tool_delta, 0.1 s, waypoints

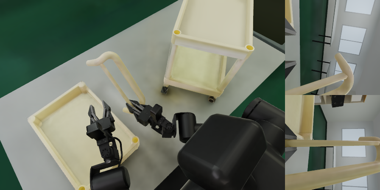R -58 765 397, -80 3 60, 60 -1 80, 13. L -185 685 348, -32 1 95, 93 -19 31, 46. Camera 980, 0 86 51, 100 0 0

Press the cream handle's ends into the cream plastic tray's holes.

R500500500500500500487 L513544513494505486501
